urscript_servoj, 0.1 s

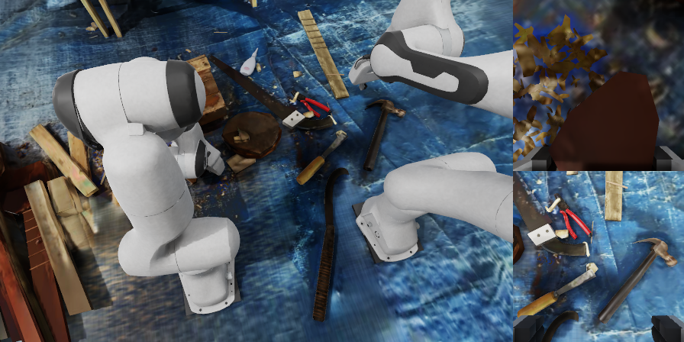R joints 0 -39 1 -158 -1 120 44, 330 -312 316, 1 -2 -100, 2 -100 2, 78. L joints -6 20 1 -161 6 182 76, 345 266 18, 1 0 -100, -68 -73 -1, 63. Camera -132 171 970, 39 -9 -92, -25 -97 0
servoj([-0.0085, -0.6864, 0.0145, -2.7663, -0.0102, 2.0898, 0.7742]) # right
rq_move(1) # right
servoj([-0.1065, 0.3504, 0.0088, -2.8160, 0.1014, 3.1696, 1.3338]) # left
rq_move(48) # left

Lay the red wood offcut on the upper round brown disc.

servoj([-0.1053, 0.3471, 0.0086, -2.8185, 0.1034, 3.1681, 1.3332]) # left
rq_move(63) # left
